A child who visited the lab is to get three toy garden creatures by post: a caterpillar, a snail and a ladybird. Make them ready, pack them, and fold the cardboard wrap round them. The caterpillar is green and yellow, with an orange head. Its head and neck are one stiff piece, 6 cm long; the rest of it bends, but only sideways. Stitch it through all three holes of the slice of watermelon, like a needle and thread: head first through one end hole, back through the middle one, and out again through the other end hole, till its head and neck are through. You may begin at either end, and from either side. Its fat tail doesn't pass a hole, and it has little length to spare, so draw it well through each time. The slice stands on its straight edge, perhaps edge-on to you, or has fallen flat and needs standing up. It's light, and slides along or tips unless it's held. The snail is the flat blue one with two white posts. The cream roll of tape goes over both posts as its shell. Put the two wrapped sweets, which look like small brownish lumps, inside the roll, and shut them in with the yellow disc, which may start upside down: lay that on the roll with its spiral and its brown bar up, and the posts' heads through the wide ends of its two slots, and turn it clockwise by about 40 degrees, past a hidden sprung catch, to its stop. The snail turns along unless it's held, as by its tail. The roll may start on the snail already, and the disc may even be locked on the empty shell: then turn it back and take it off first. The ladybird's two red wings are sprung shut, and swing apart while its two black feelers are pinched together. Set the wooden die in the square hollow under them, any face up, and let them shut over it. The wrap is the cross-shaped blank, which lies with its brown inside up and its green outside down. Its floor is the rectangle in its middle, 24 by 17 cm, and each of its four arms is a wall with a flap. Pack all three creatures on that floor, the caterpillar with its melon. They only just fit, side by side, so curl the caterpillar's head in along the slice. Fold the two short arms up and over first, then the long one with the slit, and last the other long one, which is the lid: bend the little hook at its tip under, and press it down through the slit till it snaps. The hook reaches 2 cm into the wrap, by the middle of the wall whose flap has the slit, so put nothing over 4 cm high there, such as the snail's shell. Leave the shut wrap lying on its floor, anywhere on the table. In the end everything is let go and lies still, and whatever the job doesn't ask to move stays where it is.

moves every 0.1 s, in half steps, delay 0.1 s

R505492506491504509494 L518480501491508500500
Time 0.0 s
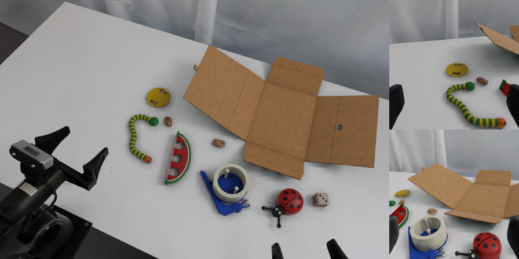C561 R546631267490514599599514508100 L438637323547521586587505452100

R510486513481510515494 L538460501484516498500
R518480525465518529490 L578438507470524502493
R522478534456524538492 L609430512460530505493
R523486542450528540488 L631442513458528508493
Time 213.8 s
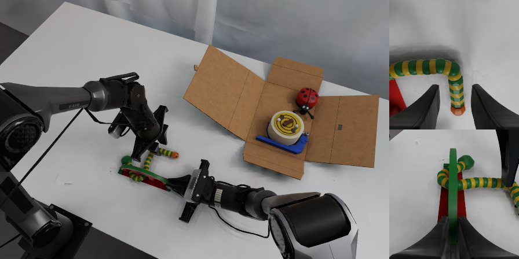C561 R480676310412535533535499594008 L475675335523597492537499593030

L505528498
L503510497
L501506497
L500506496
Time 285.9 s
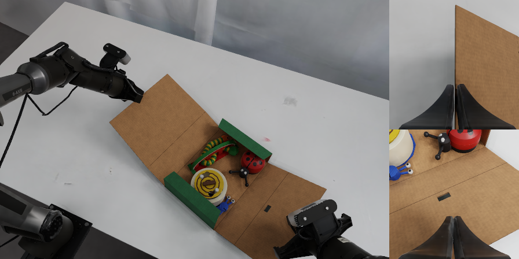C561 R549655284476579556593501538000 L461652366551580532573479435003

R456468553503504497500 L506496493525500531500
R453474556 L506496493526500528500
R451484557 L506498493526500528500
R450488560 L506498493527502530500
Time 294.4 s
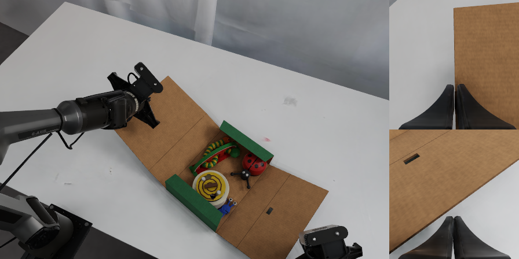C561 R558668275489580559598500519000 L464652364510573568565547440003

R472456539
R464438542
R459434545
R457436546
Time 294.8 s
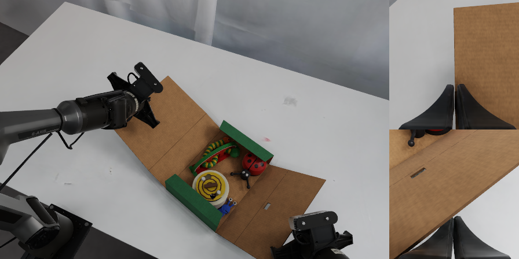C561 R552662282489581558598501518000 L464652364510573568565547440003

R453442547
R452444550505502498500
R450450553
R448458554
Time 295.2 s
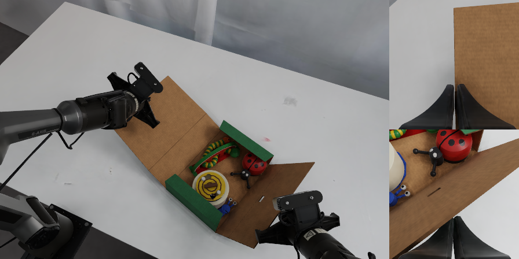C561 R544654288489580558598500519000 L464652364510573568565547440003

R445466558
R443474559
R441480559
R441484559
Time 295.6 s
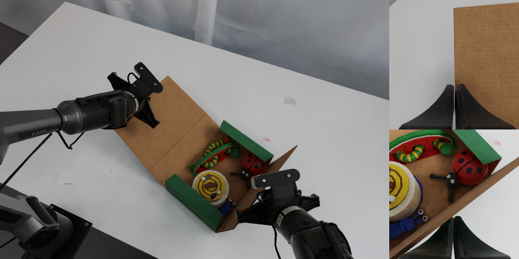C561 R535651297490581558598500518000 L464652364510573568565547440003

R440490562505500502500
R438496563505500502500
R443510559507498501500
R449516552508498503500
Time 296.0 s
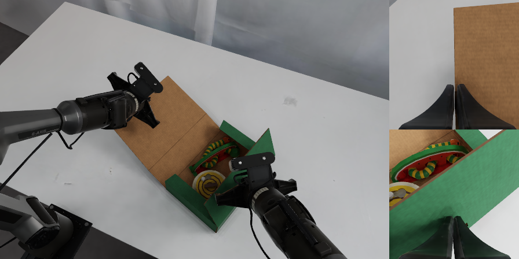C561 R526653305491582556599499517000 L464652364510573568565547440003

R458512543508498503500
R464512538509498505500
R470512531509496505500
R472514526508496503500
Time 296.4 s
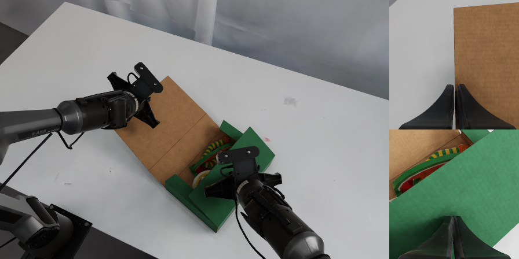C561 R521657310491581557599499516000 L464652364510573568565547440003

R477514521505496502500
R481510515505496502500
R484510514
R485512511
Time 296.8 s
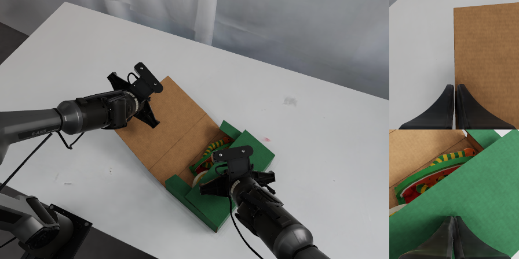C561 R518660312491580559599499517000 L464652364510573568565547440003

R488514508
R490516507
R491514504
R495512502
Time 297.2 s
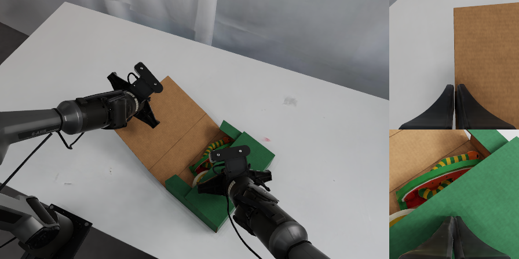C561 R517661314490579560599500517000 L464652364510573568565547440003

R496508500
R497508499 L500500500500500500514
R497506499 L500500500500500500512
R497506499 L500500500500500500507
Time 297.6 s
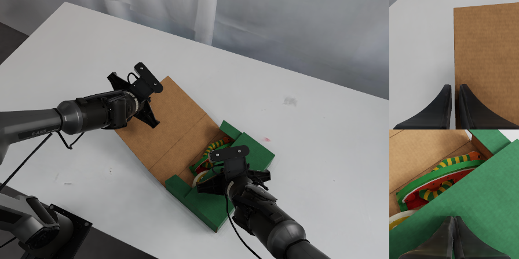C561 R517662314490579560599500517000 L464652364510573568565547440011

R497506499
R497506499
R497506499
R497506499
R497506499
R497506499
R497506499
R497506499
R497506499
R497506499
R497506499
R497506499
R499504498
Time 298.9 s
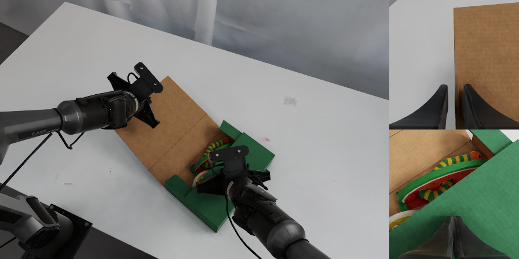C561 R517662314490579560598500517000 L464652364510573568565547440014

R499504498
R499504498
R499504498
R499504498
R499504498
R499504498
R499504498
R499504498
R504474498 L495480485497498497500
R507442497 L492460468492498493500
R554432489519488494500 L485456481475494478495
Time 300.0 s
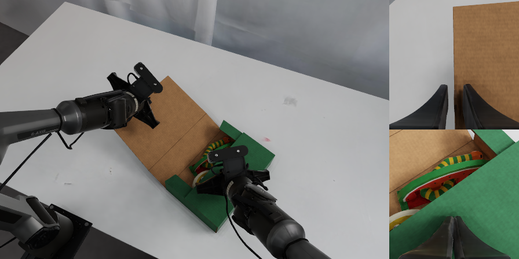C561 R517662313489580559598499519000 L463651363510574567566546440014

R596428483540478491500 L478460501458488464495
R616460474547462488500 L476478515447486456495
R610492466546446486500 L481490515443488451500
R568518447538434496500 L486504513442490449500
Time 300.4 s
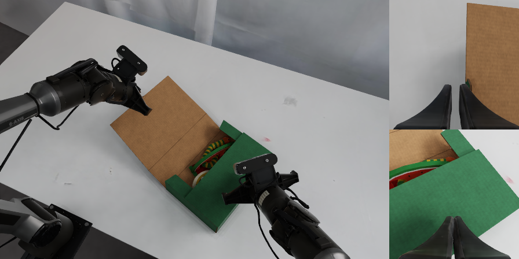C561 R532656309484571569595492530000 L459646363519584550576519438006

R533532432527428507500 L488514512440490450500
R491538441515428524500 L488522512440490450495
R469544455507430534500 L488524512439490448495
R463534482503450527500 L490534511440490450500
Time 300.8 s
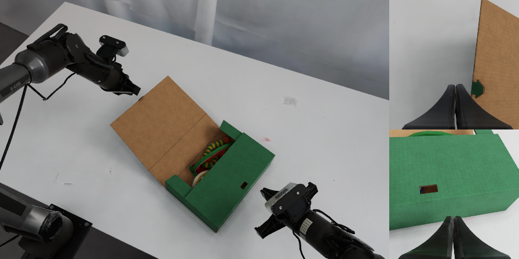C561 R537665298448559562575497566000 L455650367543588518581471449000

R466522507507470515500 L492542510442490449500
R478506523509488505500 L511552500463494466500
R484498527507496501500 L528556490480498480504
R494490525508500499500 L528536490494502492500
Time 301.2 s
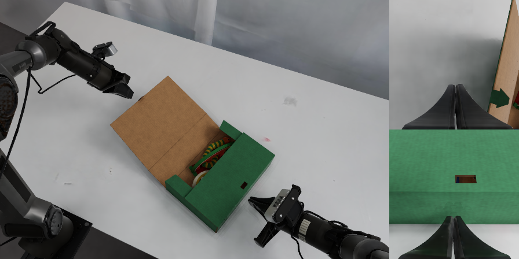C561 R532670297436556554566503575000 L454658368559581502575445463000

R501486522508502499500 L518518492
R506488517506502499500 L521506484
R507488516506502499500 L530502473
R507488516506504499500 L538488463
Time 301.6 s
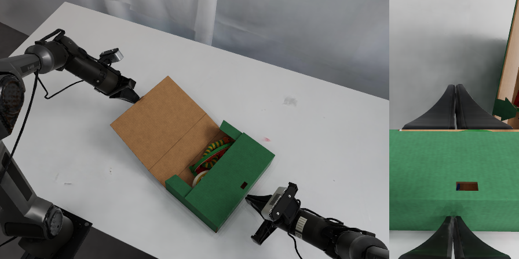C561 R531670298436555554565502576000 L458662366561579499574443464000

R507488515506504499500 L540468462
R507488515506502499500 L543448463
R506490513506502499500 L544436461
R506490513506502499500 L548432452
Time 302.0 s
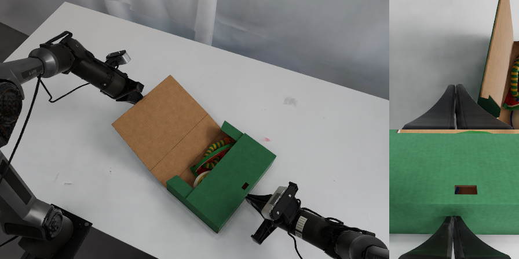C561 R531670298436555554566502575000 L464656362561579502574444463000

R506488513506502499500 L551436442
R506488513506502499500 L555442436
R506488513506502499500 L557448431495502498500
R506488513506502499500 L559454427493502499500
